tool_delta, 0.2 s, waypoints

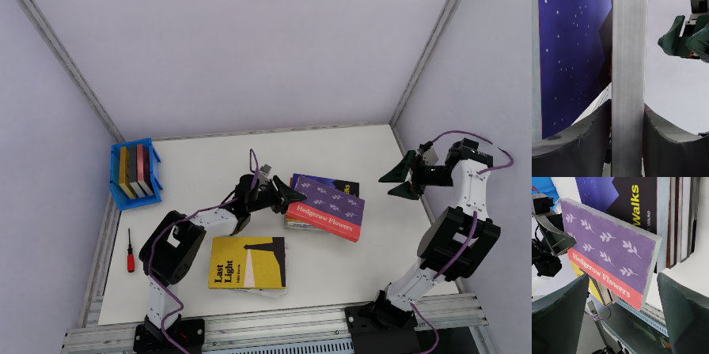R 350 766 463, -66 61 43, 59 78 -20, 63. L 92 823 450, 89 22 39, 21 -98 7, 22. Camera 976, -2 84 54, 100 2 0

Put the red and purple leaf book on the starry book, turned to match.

R500500500500500500499 L524519505494514504478
